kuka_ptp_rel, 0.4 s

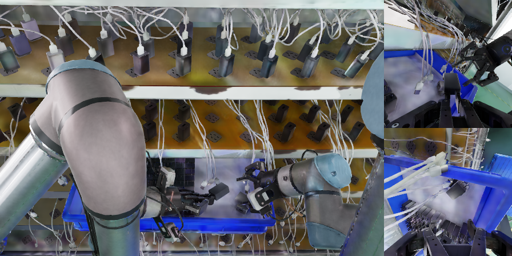R joints 85 -73 155 -193 -58 -98, 375 -155 -81, 35 51 -79, -90 -5 -43, 64. L joints 26 -40 137 -250 -94 -204, 346 -53 -75, 32 -83 -46, -75 -52 41, 15. Camera -110 6 661, 71 -2 -70, -1 -100 1

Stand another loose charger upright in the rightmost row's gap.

R: PTP_REL {A1 2.71, A2 -1.95, A3 -3.83, A4 8.68, A5 -7.97, A6 9.99}
R: GRIP(63.9)
L: PTP_REL {A1 -2.47, A2 -0.64, A3 0.29, A4 1.62, A5 6.62, A6 15.07}
L: GRIP(0.0)
